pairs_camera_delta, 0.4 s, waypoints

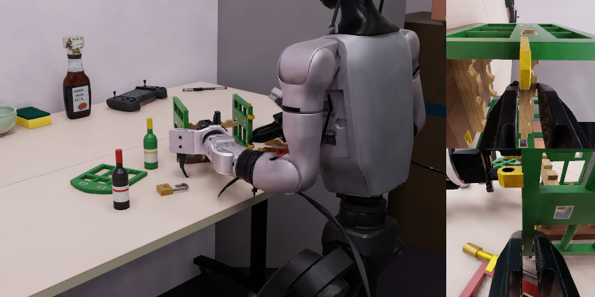R 67 -24 1360, -93 33 -16, -26 -30 92, 10. L -44 -47 1332, -26 -30 92, 1 -95 -31, 16. Camera 466, 0 -95 -32

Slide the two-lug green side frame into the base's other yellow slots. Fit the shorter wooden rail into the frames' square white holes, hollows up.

R: position x=-9 y=-1 z=-2 rotation rx=+0.3 ry=-0.2 rz=+0.3 grip=-10 | L: position x=+0 y=+2 z=+0 rotation rx=-0.7 ry=+0.0 rz=-0.2 grip=-16
